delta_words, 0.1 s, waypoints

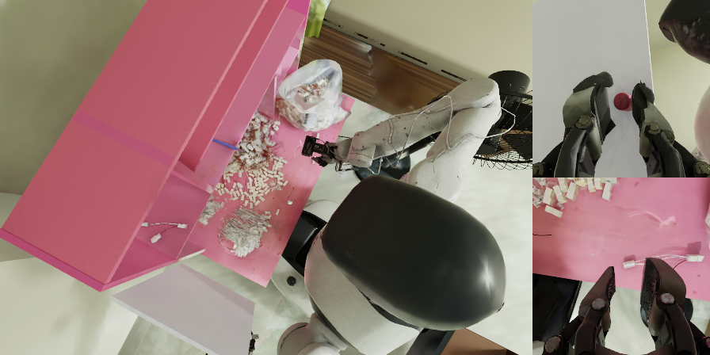R 192 1103 281, -48 86 14, 28 0 96, 26. L -68 673 -232, 9 -83 54, 99 3 -11, 17. Camera 1233, 0 99 17, 100 0 0

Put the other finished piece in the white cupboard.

R right 50 down 35 away 25 cw 3 open 1 L away 1 tipaway 0 close 1
